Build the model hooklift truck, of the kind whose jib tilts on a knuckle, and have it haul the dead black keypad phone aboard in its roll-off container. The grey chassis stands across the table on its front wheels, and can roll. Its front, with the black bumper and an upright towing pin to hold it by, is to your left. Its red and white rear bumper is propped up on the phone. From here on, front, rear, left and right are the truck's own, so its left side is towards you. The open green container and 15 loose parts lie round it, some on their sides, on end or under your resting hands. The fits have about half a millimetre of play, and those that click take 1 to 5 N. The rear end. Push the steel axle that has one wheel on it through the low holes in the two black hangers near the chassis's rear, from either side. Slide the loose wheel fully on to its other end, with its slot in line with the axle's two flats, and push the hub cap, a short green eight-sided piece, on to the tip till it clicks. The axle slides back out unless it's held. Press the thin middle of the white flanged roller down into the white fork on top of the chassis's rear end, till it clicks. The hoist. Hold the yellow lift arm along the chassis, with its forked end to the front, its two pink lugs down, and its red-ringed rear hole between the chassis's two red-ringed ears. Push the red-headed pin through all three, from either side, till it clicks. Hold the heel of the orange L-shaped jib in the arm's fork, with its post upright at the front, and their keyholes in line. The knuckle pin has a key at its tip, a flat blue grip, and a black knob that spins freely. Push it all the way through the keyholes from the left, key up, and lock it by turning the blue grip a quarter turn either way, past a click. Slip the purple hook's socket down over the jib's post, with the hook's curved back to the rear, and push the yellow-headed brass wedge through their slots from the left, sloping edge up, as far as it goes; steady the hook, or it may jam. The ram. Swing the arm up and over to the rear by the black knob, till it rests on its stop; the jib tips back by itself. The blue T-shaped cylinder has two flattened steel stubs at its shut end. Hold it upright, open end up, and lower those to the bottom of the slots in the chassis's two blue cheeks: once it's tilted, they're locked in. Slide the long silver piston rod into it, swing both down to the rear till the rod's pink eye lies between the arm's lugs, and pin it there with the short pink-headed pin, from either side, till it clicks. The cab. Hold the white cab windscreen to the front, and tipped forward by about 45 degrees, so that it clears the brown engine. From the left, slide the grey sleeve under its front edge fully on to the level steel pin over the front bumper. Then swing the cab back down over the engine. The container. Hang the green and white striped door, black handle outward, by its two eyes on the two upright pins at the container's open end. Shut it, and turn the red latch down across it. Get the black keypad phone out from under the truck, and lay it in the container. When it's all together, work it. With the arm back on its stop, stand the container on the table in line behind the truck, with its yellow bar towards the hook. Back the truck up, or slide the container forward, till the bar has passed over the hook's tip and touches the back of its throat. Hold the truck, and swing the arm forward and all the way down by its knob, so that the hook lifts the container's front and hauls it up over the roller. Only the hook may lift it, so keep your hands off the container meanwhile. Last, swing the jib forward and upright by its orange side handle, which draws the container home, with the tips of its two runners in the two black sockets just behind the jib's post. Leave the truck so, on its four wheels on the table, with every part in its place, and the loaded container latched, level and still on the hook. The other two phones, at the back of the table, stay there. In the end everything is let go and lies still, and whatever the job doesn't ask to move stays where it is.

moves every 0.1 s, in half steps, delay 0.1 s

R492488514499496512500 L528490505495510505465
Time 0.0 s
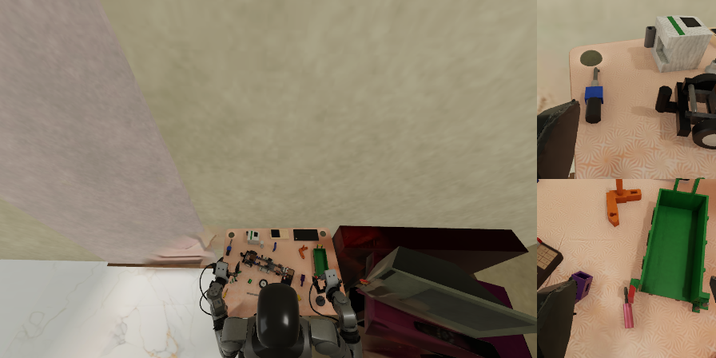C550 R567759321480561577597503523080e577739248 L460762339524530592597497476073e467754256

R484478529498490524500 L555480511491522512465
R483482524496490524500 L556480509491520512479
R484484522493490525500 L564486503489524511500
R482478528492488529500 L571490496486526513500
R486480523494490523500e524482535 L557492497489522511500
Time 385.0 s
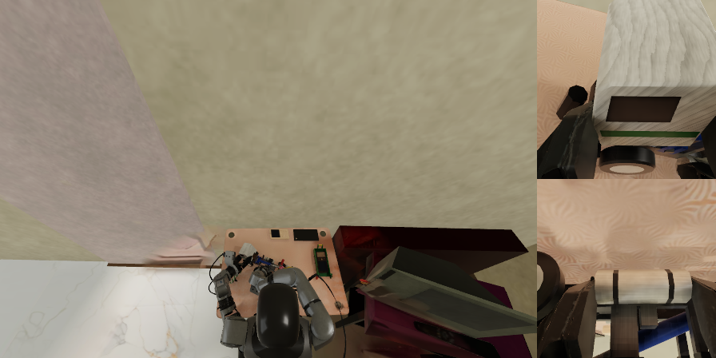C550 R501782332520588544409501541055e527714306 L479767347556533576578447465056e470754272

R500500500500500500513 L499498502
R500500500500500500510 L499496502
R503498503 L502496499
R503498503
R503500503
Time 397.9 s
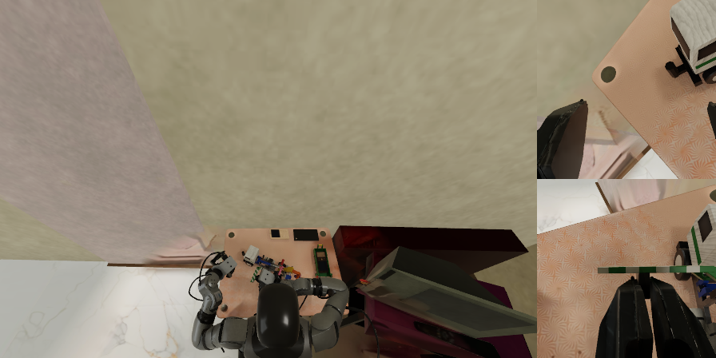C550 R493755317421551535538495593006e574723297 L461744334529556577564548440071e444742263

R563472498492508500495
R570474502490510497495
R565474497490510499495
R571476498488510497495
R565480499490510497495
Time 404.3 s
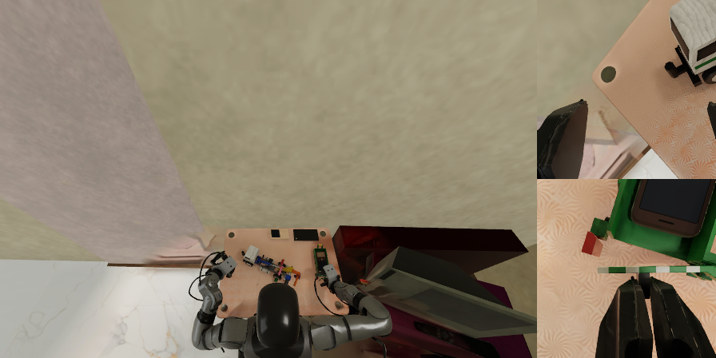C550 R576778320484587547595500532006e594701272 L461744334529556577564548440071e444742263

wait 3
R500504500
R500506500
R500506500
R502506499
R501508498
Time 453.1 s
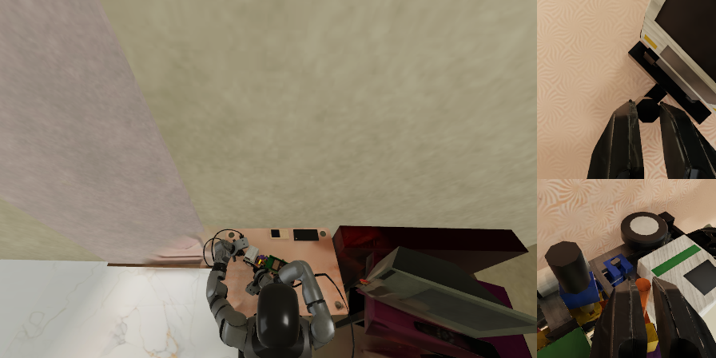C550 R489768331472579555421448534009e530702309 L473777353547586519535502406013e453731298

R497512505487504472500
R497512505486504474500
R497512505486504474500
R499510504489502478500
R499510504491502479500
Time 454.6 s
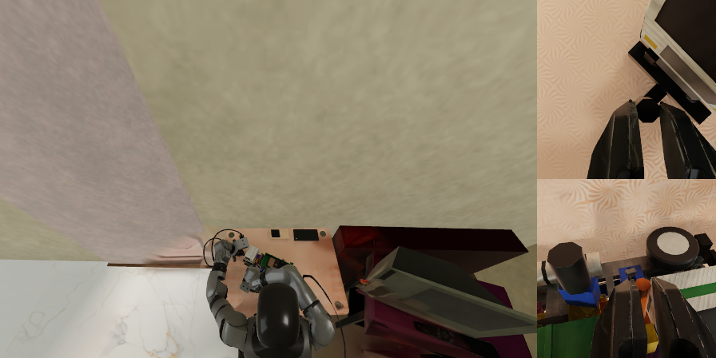C550 R487771332500590543411480540009e520699303 L473777353547586519535502406013e453731298

R504504501
R504502501
R504502501
R501502502
hold
R501502502
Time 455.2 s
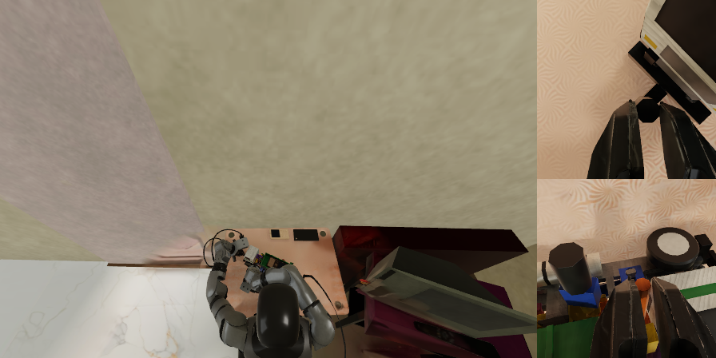C550 R487771332499590543411480540009e520699303 L473777353547586519535502406013e453731298

R501502502
hold
hold
hold
hold
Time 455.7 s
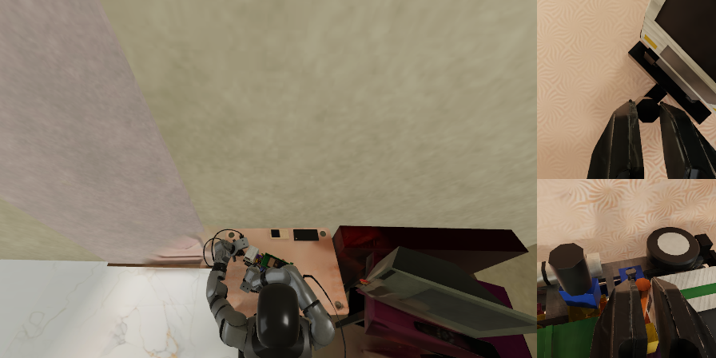C550 R487771332499590543411480540009e520699303 L473777353547586519535502406013e453731298

hold
hold
R502500501501500498510 L500500500500500500517
R502500501499500498510 L499500502500500500517
R499498502500500500507 L499500502500500500512
R497498503
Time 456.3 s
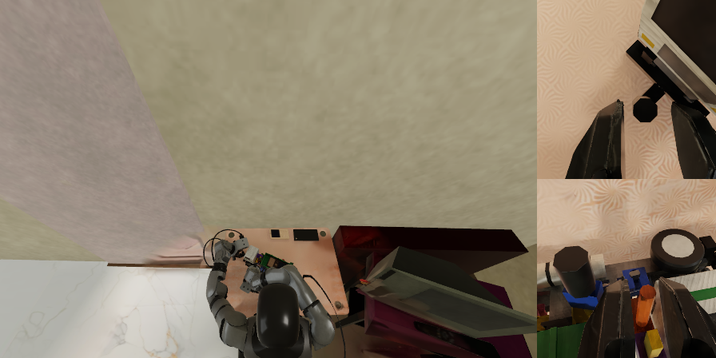C550 R488772332500590543410481540018e520699303 L473778352547586518535500406028e453731298

R499498504 L501496504
L501496504
hold
hold
hold
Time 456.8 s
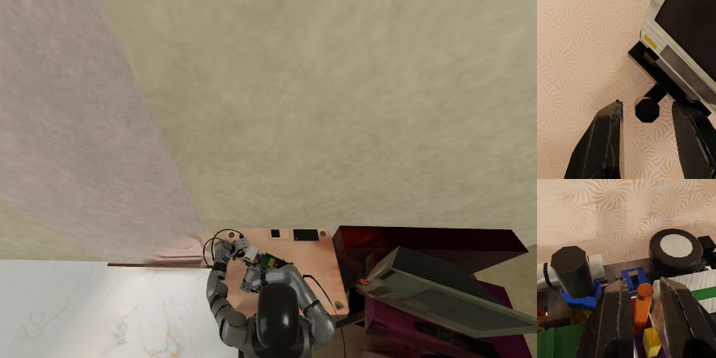C550 R488772332500590543411481540018e520698303 L473777353547586518535501406028e452730298

R500486494 L495488497
R500474485 L488478492
R512470478499502496500 L478456490
R525474476494506490500 L472442488
R535488485491510481487 L484456491
R535498493490514477487 L497480495
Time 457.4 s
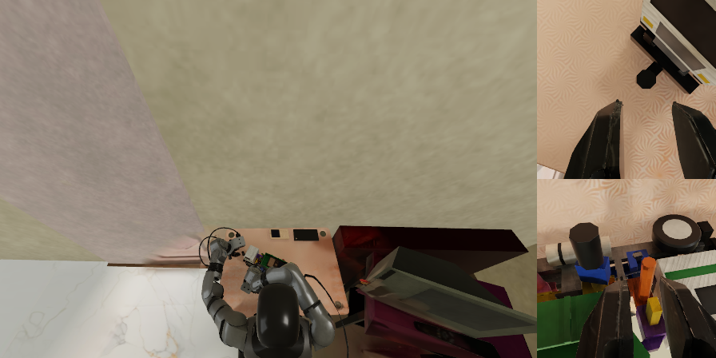C550 R491766330506590543411485543012e520694303 L468769351546587519534502406028e449729297

R527510501492510483495 L503496497
R517514505496504491500
R514518504
R512518503 Le490488497
R506516502 Le490488497
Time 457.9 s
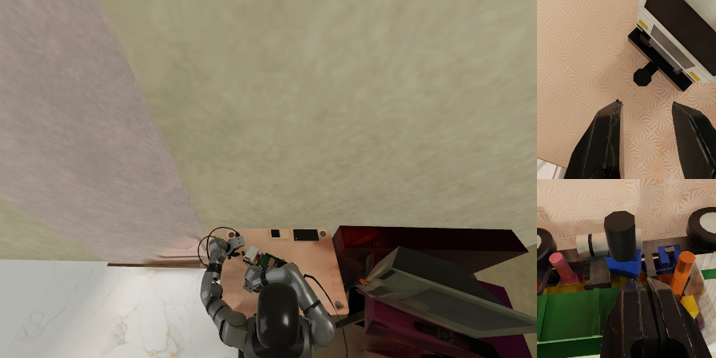C550 R495769331514591539412494547003e520695303 L468768351547586519535501406028e448728296

R501514502
R499512502 L504502499
R499512502
R499508502
R500504500
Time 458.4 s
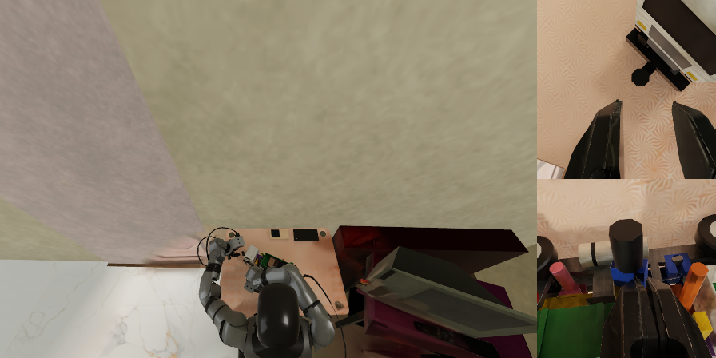C550 R496771331514591539412494548003e520697303 L468769351547586518535501406028e447727296

R499490496
R497478489
R495468482500498500537
R495468480498500499537
R495476480498502499524
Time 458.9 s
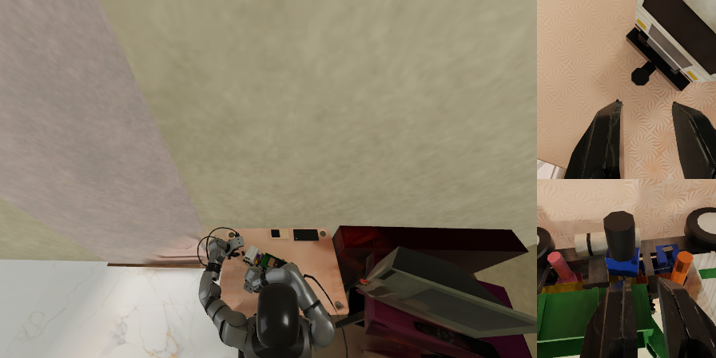C550 R494766329513591540411493546036e520693302 L468769351547586518535501406028e447727296

R495480480498502499506
R498482485
R498484485 Le494488500
R499486487 Le494488500
R499486487
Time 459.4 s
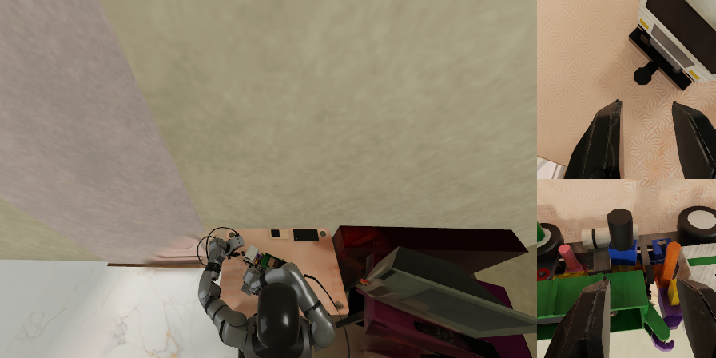C550 R493762327514591540412493546039e519690301 L468768351547586519535501406028e447726296

R499486489 L504504499
R499488489
R500494494
R501498496
hold
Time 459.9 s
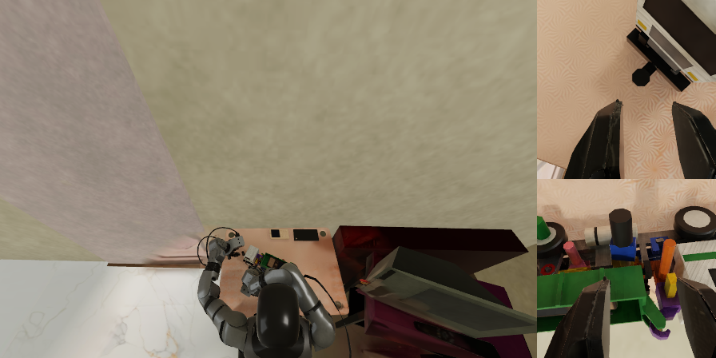C550 R493760326514591540412493546039e519688301 L468769351547586518535501406028e447725296

hold
hold
hold
hold
hold
